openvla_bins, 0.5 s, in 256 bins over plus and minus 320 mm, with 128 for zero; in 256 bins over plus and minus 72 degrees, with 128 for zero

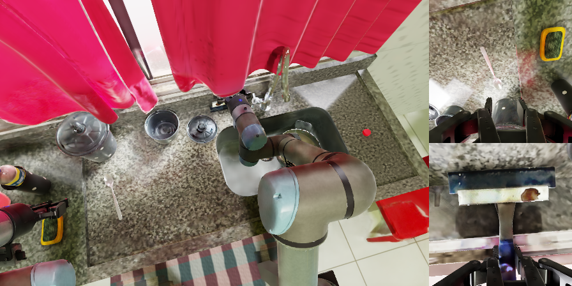R 56 -230 941, -24 -71 66, -97 21 -14, 25. L -440 171 651, 4 -2 100, -100 8 4, 42. Camera 919, 0 -37 -93

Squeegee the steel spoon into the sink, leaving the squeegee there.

130 133 122 126 124 131 0 128 128 128 128 128 128 123
